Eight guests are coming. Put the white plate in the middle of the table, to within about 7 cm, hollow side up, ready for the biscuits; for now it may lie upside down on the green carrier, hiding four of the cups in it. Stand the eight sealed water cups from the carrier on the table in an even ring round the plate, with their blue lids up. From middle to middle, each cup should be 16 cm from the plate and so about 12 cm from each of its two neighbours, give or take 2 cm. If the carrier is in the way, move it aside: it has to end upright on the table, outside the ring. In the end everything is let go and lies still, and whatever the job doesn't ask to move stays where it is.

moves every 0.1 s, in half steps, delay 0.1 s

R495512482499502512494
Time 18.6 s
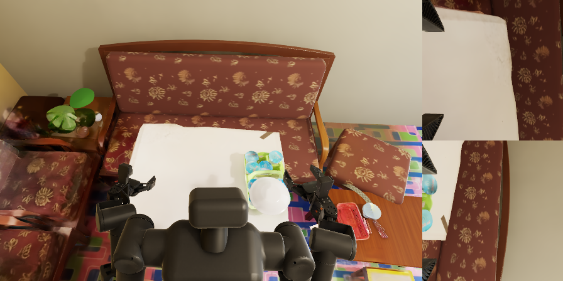C557 R588739374479526594598502521108e574757242 L424775381526558578595498470109e425763261

R490526463498504526494
R489538449496506534488e443462423
R491542444496506538490e475416387
R494554438492508539487
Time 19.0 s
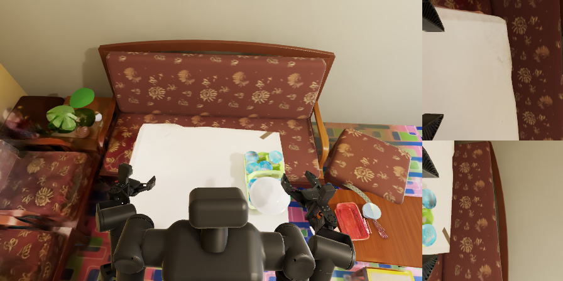C557 R584742366476519595595524519097e567750232 L424775381526558578595498470109e425763261

R490562434490508539490
R486558437490506539487e497388416
R486558437490504539491e500398436
R484556437490504539487
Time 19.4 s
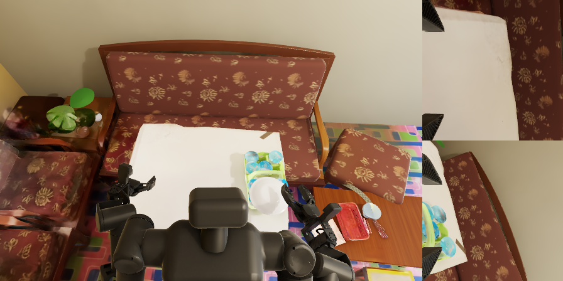C557 R582751355475516595585550515083e565731215 L424775381526558578595498470109e425763261

R484554439493506541491
R487548445494506540487e498436474
R487550447492506539490e505446480
R487550451492506539487
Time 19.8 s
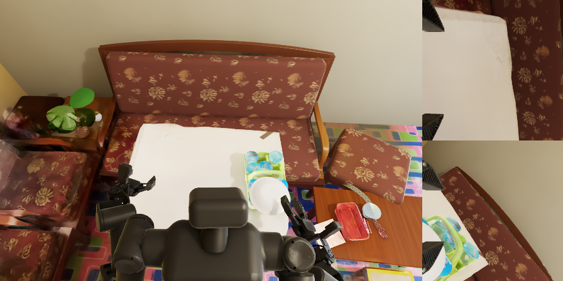C557 R579760344474511596568573510069e564719209 L424775381526558578595498470109e425763261

R487548455494506538491
R490546463494506536487e520476495
R492546466494506536491e538476498
R488554465494504536492
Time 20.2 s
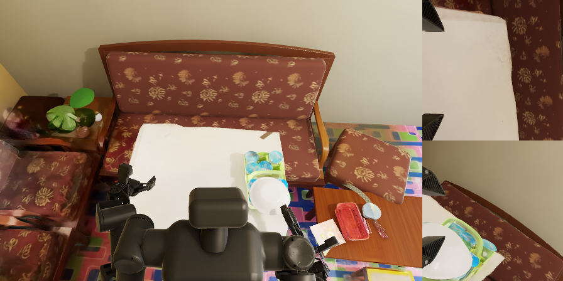C557 R577768336476507597546588505056e566715208 L424775381526558578595498470109e425763261

R488558467496504536500
R490560475496504534500e539510510
R493556482498504532500e551512513
R491538489497500520500
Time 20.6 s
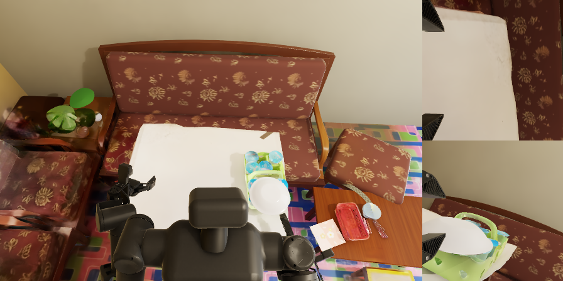C557 R576779331477503597523597502052e572715209 L424775381526558578595498470109e425763261

R496532496497502516500
R498532500499502518500e539512516
R496532498499502518500e545510517
R494524498499500512500
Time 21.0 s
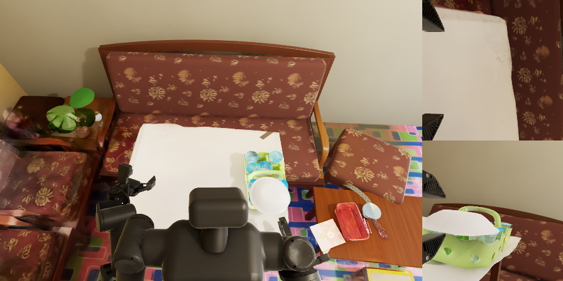C557 R575785330479501598511599501052e578718211 L424775381526558578595498470109e425763261

R496518500499502508500
R498516502499502508500
R498516500499500510500e529506512
R500516500500500508500e533504514
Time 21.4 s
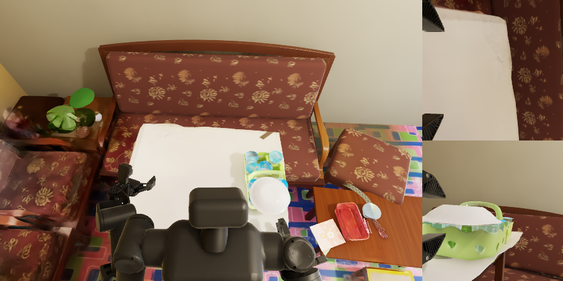C557 R575788330480501598505600500052e581719213 L424775381526558578595498470109e425763261

R498516500500500506500
R498516502499502508500
R498510502498500506500
R498504500
